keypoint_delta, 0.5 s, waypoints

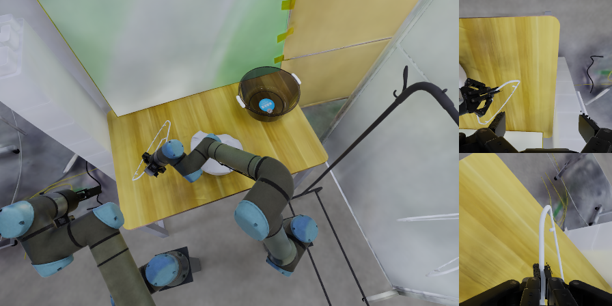R -396 1064 432, -59 80 9, -69 -56 46, 6. L -516 825 231, -6 88 46, -95 9 -30, 88. Camera 1250, 0 90 43, 100 0 0

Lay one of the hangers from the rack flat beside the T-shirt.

R420597507491494505500500498 L500500500504500501496501499
